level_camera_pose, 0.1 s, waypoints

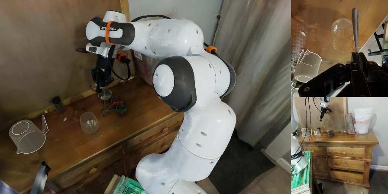R -225 625 641, -29 88 -37, 78 0 -62, 8. Camera 860, -1 73 69, 100 1 0
R444656410471588463578500438008

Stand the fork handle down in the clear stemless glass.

R439655406465583456578500438000
